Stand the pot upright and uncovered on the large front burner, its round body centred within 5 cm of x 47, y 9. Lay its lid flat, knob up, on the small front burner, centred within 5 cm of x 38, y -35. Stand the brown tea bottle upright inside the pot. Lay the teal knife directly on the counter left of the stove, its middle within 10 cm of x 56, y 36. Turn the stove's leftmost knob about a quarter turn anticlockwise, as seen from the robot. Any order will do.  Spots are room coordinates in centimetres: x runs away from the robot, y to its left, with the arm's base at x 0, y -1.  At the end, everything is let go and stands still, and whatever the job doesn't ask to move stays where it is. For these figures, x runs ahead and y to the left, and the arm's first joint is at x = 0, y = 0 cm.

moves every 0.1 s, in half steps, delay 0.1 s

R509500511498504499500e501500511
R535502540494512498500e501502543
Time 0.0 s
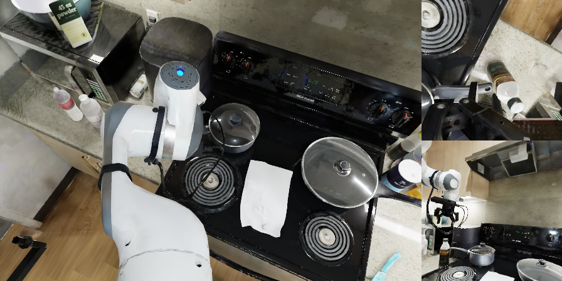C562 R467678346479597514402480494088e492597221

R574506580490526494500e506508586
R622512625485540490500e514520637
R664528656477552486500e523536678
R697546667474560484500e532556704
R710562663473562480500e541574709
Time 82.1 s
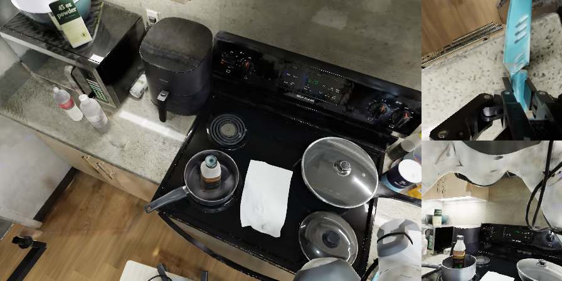C562 R651750264500600499433501575018e552625234

R483316502
R464324509
R445336516
R417360527
R392380535502496501490
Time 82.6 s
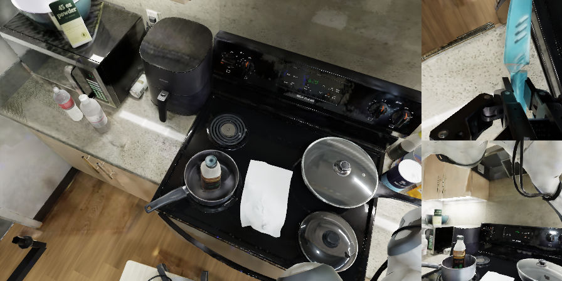C562 R647720267501600499434502575018e540613231

R384410536
R384432533
R388448528
R416464516500498500490
R418466517
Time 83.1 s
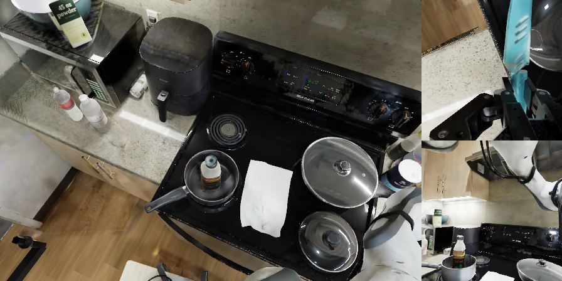C562 R628708275500600499432501573018e525604229

R416464519500498500490
R409460525
R425464521
R422460521501496498490
R417460522
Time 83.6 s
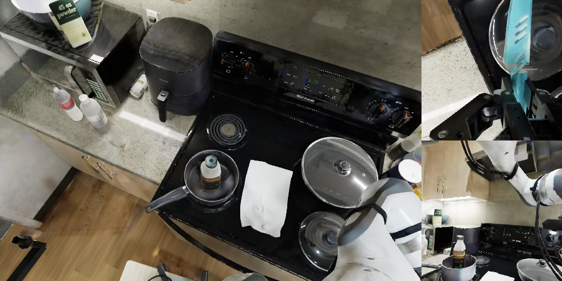C562 R617705280500600498431501572018e516601227

R409458525
R424462520
R421460523
R417460524502498501490
R407460530
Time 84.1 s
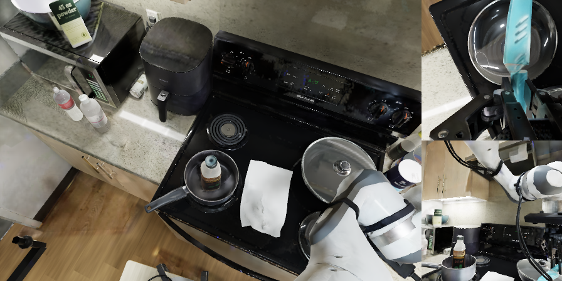C562 R604700284501600497430502571019e507598225

R424466525
R421464525504498501490
R417462527
R409460531
R425464524
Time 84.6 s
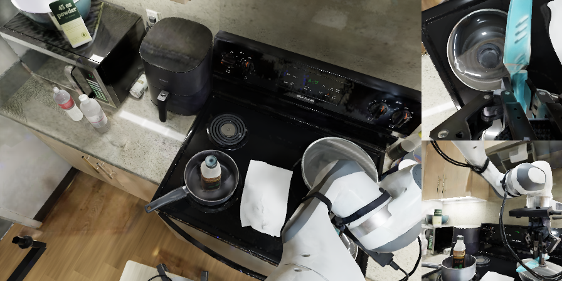C562 R591696290500600498429502570019e499597222

R423462524503498500490
R419462526
R409460531
R426466526
R424466525503498500490
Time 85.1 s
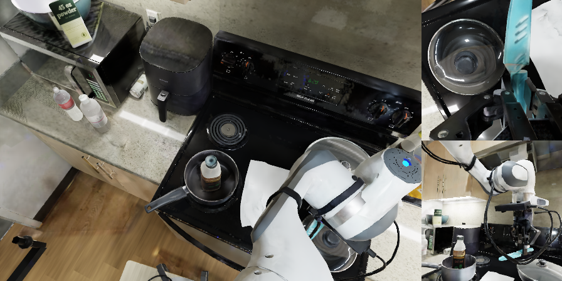C562 R578692295501600497428502569019e491596219

R419464526
R409462531504498501490
R427468525
R424466525
R421466525502498501490
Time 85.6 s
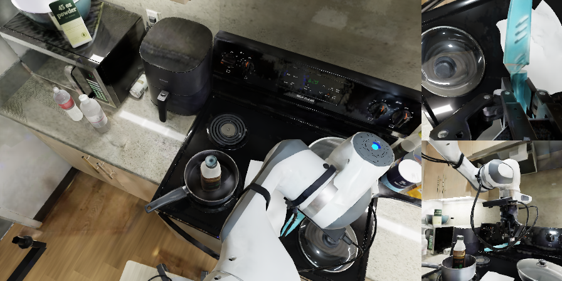C562 R564687301501600498427502568019e483597216

R412464531
R427470525
R424470528503498500490
R420470530
R409470534503498503490
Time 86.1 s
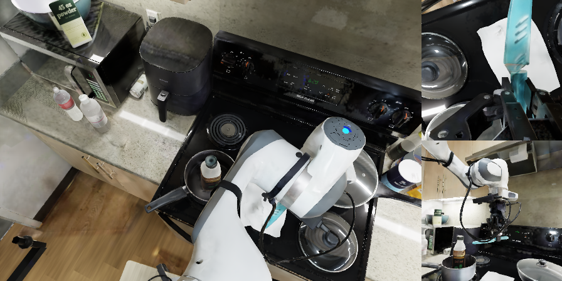C562 R551683307501600498426502567019e479598213

R427474525
R426474526
R422474528502498501490
R410474536
R427476531
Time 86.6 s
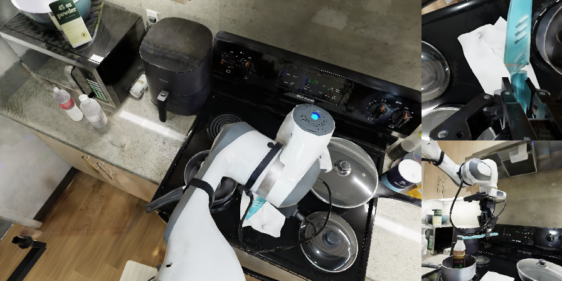C562 R539681311501600498425502566019e475598211

R425474534502498501490
R421474535503496503490
R410472542
R426474535
R425476536
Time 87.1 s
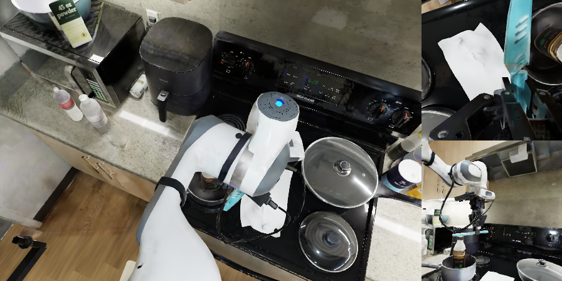C562 R524679317502600499424502565019e473599210

R421476538
R410478545500498503490
R427480538
R424482541
R420484545501496506490
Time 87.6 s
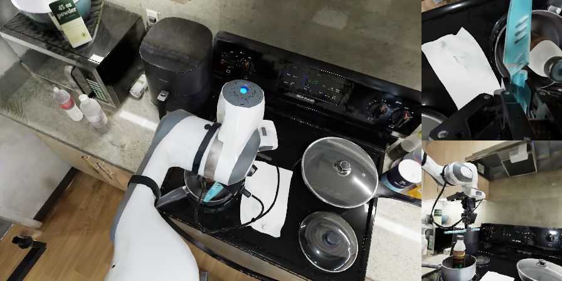C562 R513678322503600499424503565019e472599210

R411486551501496506490
R424486544499496507490
R422488547499496507490
R419488550499498507490
R407488555499496507490
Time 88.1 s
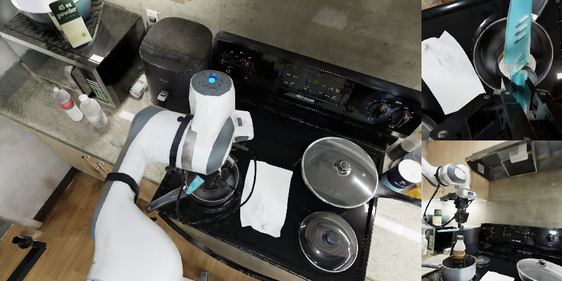C562 R501678328504600499423504563019e472599212

R425488546499498507490
R421488548499496507490
R418488551499496507490
R408488556499496507490
R426488548499496507490
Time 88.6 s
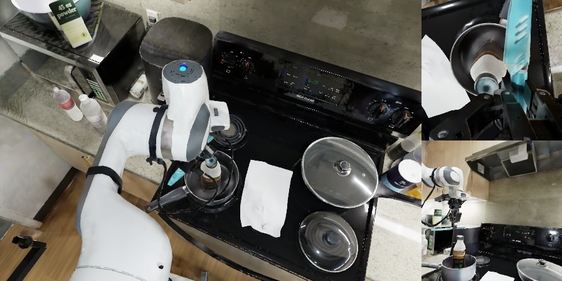C562 R486678334503600499422503562019e474599216

R426490551501496506490
R425494555
R416496563
R431496554
R432504560501496506490
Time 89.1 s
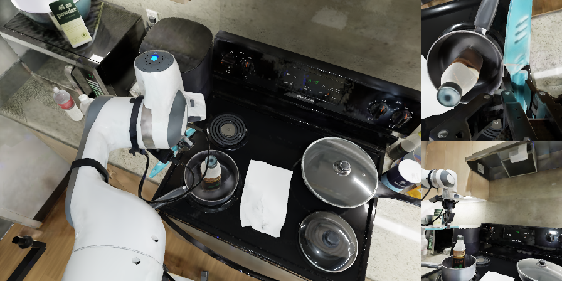C562 R473679340503600499421503562019e477598222

R432512566501496506490
R423520574501494506490
R436514564502496507490
R438524565502496510490
R441532568502498510490
